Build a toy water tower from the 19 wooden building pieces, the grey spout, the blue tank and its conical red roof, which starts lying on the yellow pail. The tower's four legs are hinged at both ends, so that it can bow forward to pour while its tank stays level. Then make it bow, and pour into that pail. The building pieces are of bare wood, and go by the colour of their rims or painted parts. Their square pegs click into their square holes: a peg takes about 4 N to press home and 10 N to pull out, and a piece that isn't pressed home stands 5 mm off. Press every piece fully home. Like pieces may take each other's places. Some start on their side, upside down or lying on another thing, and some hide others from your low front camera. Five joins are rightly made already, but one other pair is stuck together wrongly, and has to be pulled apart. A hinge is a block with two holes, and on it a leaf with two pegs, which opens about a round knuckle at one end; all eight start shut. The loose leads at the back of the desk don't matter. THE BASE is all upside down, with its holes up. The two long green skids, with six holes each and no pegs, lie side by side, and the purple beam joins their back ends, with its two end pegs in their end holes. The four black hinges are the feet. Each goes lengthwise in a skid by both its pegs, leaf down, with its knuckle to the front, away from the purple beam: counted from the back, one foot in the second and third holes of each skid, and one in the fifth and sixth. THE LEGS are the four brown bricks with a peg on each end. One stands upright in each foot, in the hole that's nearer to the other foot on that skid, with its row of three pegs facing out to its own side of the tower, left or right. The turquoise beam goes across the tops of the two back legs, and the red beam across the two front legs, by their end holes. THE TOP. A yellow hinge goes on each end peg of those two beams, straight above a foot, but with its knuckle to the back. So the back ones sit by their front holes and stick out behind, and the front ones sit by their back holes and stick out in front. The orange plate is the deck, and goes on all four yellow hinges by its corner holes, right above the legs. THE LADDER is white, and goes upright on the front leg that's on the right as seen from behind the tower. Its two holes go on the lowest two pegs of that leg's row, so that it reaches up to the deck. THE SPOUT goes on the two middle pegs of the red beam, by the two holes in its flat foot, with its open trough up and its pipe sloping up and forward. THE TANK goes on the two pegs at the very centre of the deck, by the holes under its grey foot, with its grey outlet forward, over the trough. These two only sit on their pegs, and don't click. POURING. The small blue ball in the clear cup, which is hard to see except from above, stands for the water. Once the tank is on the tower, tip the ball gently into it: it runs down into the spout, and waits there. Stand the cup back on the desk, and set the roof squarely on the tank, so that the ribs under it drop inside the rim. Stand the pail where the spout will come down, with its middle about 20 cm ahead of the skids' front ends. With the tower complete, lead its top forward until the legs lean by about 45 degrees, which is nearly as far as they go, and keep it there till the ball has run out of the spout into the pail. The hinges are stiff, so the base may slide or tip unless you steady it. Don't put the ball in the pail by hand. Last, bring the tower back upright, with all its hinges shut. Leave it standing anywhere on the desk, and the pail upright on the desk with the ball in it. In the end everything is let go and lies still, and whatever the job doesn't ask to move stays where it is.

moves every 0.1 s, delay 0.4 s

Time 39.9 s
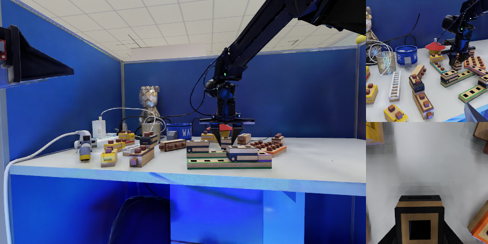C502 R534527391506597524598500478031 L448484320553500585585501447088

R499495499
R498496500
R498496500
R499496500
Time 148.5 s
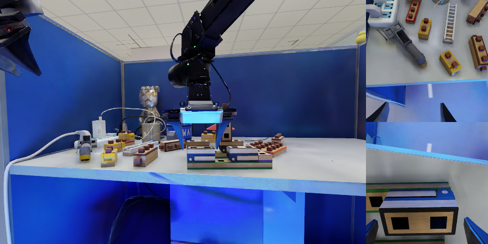C502 R509517350501600502400501503077 L425481331516564575598501478045

R519475503505522502500
R518478506506522502500
R517483507505522502500
R517486507505522502500
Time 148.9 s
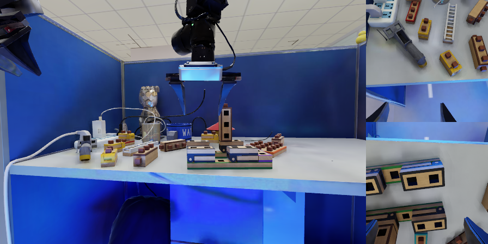C502 R512499349498600506402497519077 L425481331516564575598501478045

R516488507506522503495
R515489508507522503495
R514491511507522504500
R514493512507522504500
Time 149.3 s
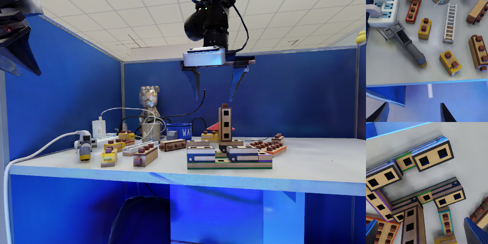C502 R519492352498599513411493546077 L425481331516564575598501478045

R514493513507522504500
R514494513507522504500
R513495513507522505500
R513496514507522505500
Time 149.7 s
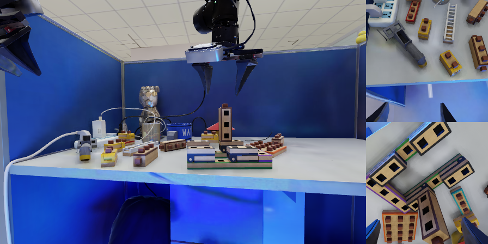C502 R523489353498598519424487564073 L425481331516564575598501478045

R513496515508522505495
R514497515508522505495
R513497516508522506500
R513497517509522506500
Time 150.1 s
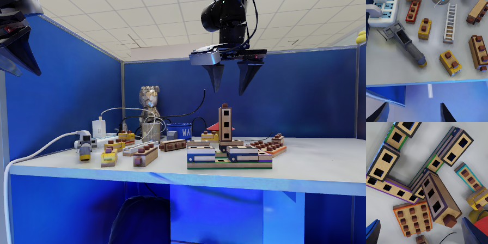C502 R528488358499597526447478582073 L425481331516564575598501478045

R513498517509522506500
R513498517509521506500
R514498518509521506500
R514498518509522507500
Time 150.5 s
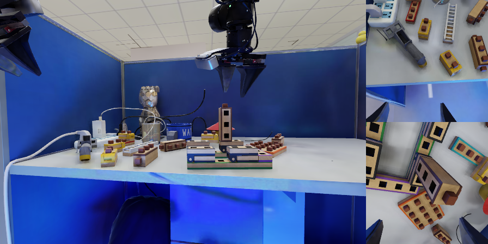C502 R533488362501595532469470590068 L425481331516564575598501478045

R514499518510522507495
R514499518510521507495
R514499519510521507500
R515499519510521507500
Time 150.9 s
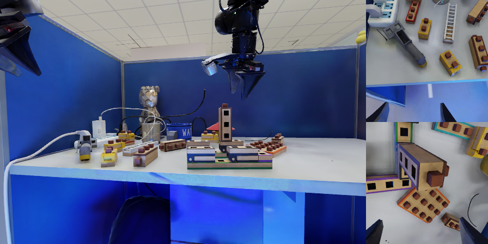C502 R538489368504592539499461592068 L425481331516564575598501478045

R515500519511521507500
R515501519511521508500
R515501520511521508500
R516500520511521508500
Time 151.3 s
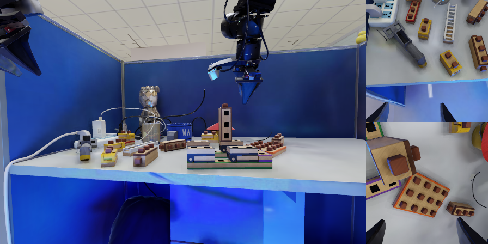C502 R543491372507589545522455586064 L425481331516564575598501478045

R516502520511520508495
R517504519511520508495
R517504520512520508500
R517503520512520508500
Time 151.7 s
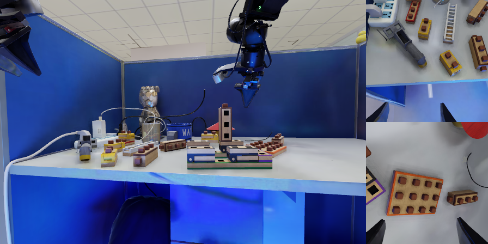C502 R549492379512585552549449571064 L425481331516564575598501478045

R517504520512520508500
R518504519513520508500
R518504519513520508500
R519503519513520508500
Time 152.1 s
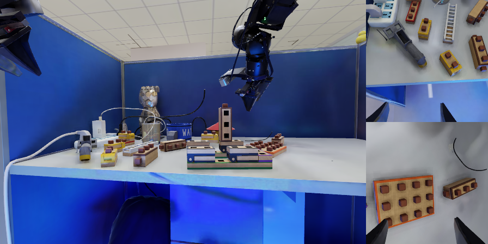C502 R555495384517580557569449552059 L425481331516564575598501478045

R519504519514520509494
R520505518514520509494
R520505518514519509500
R520505518515519508500
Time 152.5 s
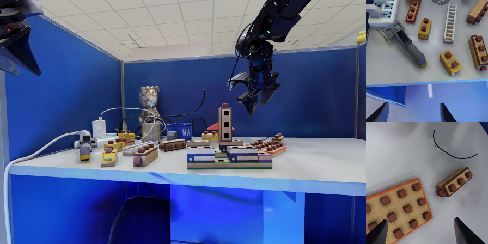C502 R561498389523576561582451531059 L425481331516564575598501478045

R521506518515519508500
R521506517515519508500
R521506516516518509500
R522507516516518509500
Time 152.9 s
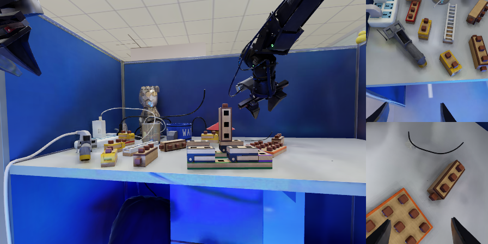C502 R568503395530570565591459502054 L425481331516564575598501478045

R522508517516518509500
R522509516517518508500
R522510516517518508500
R521510515516517507500
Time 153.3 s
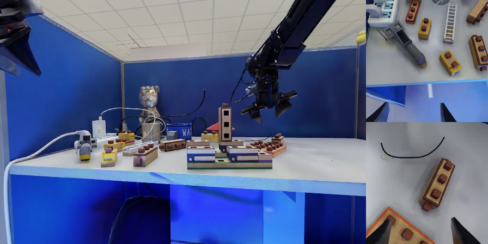C502 R575507400536565567593469480054 L425481331516564575598501478045

R516504511513512505500
R511500511511509503500
R509500512510507503500
R508503511508506502500
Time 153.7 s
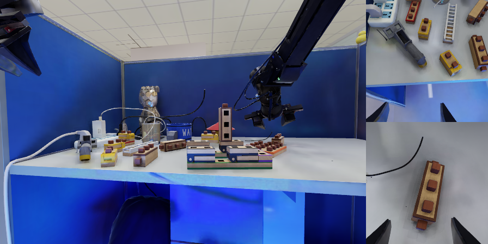C502 R583515405544558568588485455054 L425481331516564575598501478045

R508501509507506501500
R507498509507505501500
R506497508507505501500
R506498507507505501500
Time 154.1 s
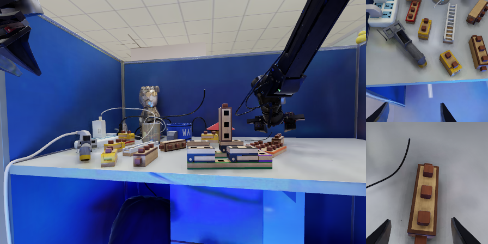C502 R586519408547555569585493448054 L425481331516564575598501478045

R506498507506504501500
R506497507506504500500
R505495505505503500500
R504493504504503499500
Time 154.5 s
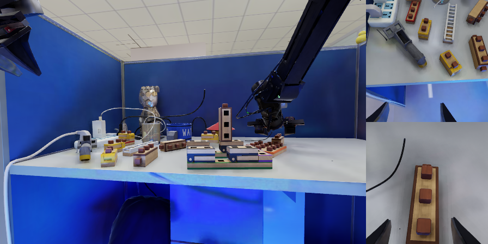C502 R587521410548554569583496445054 L425481331516564575598501478045

R503492503504502499500
R503493502504502499500
R503494502503502499500
R503494502503502499500
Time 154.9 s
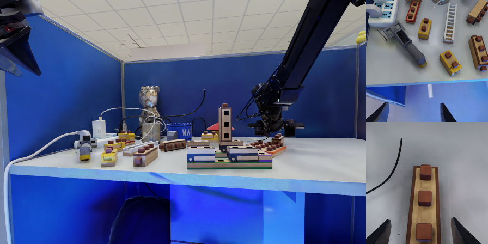C502 R588522411549553569582498443054 L425481331516564575598501478045

R503495501503502499500
R503494502503502499500
R503494502503502499500
R503494501503502499500
